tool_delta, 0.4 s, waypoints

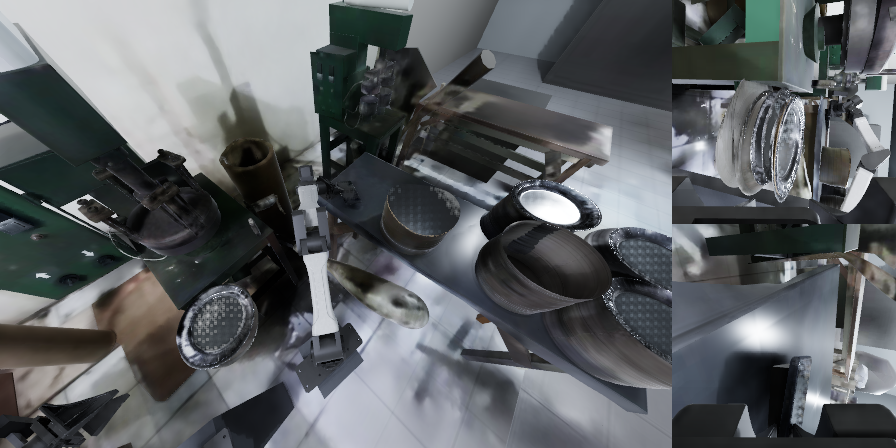R 25 639 624, 64 49 60, 37 -87 32, 13. L -553 641 -92, 37 31 87, 18 -95 26, 51. Camera 674, 0 82 57, 100 0 0

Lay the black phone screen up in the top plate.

R505550438495504507487 L500500500500500500499
